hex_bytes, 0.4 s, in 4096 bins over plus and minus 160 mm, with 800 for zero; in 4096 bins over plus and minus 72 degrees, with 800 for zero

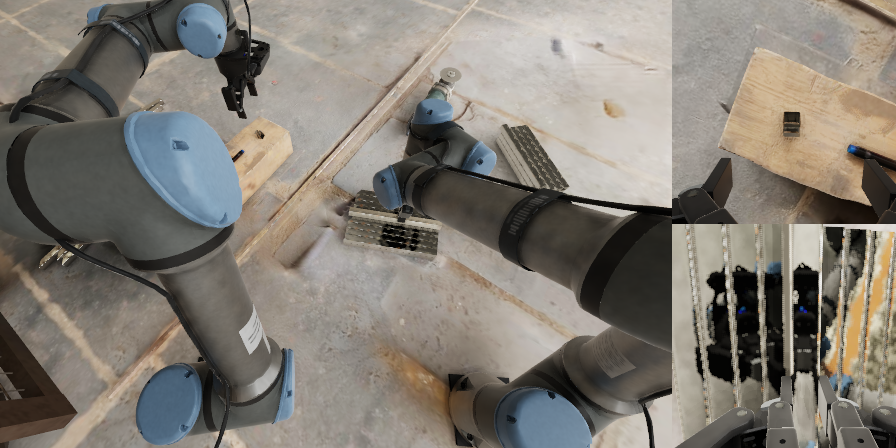R 170 694 374, -5 97 -25, -19 -26 -95, 19. L -263 539 649, 0 100 0, -20 0 -98, 87. Camera 754, -2 89 45, 100 3 0

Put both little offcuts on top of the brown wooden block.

8088258148DC7FA7FCF2480080180580080080000F
